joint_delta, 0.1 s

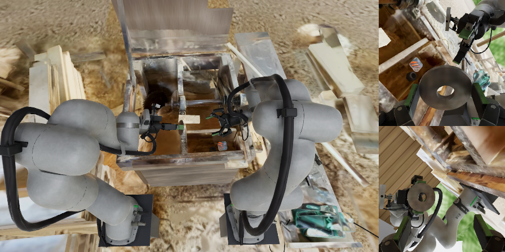R joints 0 10 -9 -142 66 96 -18, 382 -132 287, -17 94 -31, -63 -35 -70, 91. L joints -31 -6 16 -157 -100 120 97, 374 18 304, 15 -93 -35, -51 -37 78, 78. Camera -158 -31 1224, 50 0 -86, -1 -100 -1

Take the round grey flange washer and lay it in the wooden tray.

R487518497503529456499499 L496554497529462427549459
